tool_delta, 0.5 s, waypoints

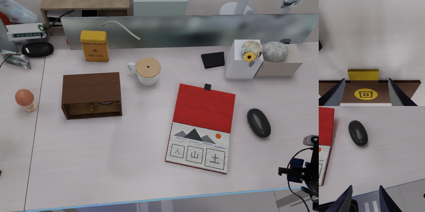R 430 695 233, 10 77 64, 99 0 -15, 39. L -517 845 257, 0 98 -18, 100 0 2, 64. Camera 865, 6 86 50, 100 -7 0

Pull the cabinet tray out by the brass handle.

R500500500500500500501 L573668454502566494468
